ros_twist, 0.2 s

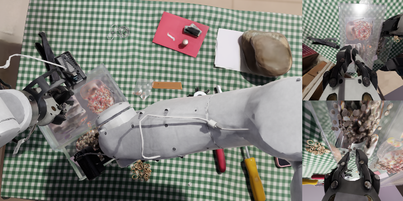R 291 55 20, 8 8 -99, 79 60 12, 17. L 342 186 104, 28 -32 -90, -76 -65 -1, 0. Camera 215 -13 941, 17 1 -99, 7 -100 0

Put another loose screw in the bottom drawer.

right_twist: {linear: {x: 0.003, y: 0.003, z: 0.002}, angular: {x: 0.03, y: -0.01, z: -0.03}}
right_gripper: {position: 0.024}
left_twist: {linear: {x: 0.000, y: 0.000, z: 0.000}, angular: {x: 0.00, y: 0.00, z: 0.00}}
left_gripper: {position: 0.000}
